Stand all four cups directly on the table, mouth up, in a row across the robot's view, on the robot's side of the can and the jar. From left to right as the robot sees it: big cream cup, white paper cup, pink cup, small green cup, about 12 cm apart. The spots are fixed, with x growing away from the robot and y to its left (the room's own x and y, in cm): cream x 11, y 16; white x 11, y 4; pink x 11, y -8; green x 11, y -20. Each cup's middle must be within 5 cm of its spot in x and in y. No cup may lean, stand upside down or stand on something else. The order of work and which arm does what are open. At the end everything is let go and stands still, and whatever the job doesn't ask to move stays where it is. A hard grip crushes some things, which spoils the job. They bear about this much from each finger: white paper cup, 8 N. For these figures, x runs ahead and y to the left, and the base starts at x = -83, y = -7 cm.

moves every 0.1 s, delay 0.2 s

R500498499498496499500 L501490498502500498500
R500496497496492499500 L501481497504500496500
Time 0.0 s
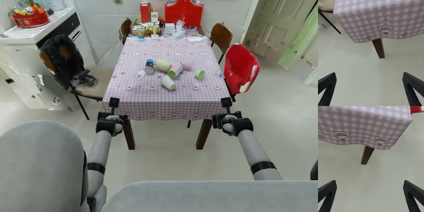C546 R583657382512567573598480502089e575600266 L441656382485567573598521501089e453602264

R502490494491486497500 L502466493508501493500
R503485492488482496500 L502456490509501490500
R508481485485480495500 L503453487510502489500
R511482478482480495500 L504453488510502489500
R515483471481483495500 L504466490507501492500
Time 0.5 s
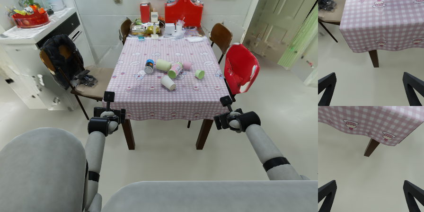C546 R583653378500579562594478528089e585594267 L442636379493557582600510501089e452604257

R516482469481486495500 L504475493505501494500
R514485473484490496500 L503489496503501496500
R511488479488493498500 L500498498
R506493488494496499500
R501498494497499500500
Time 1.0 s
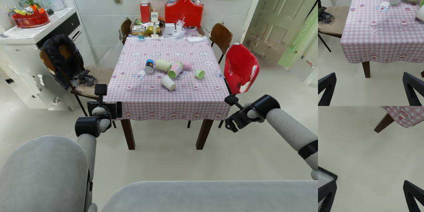C546 R589646366495593537583484553089e601581269 L443625376498551586600502501089e452605251

R497501497
R497501497
R498500498
R498501498
R498501498
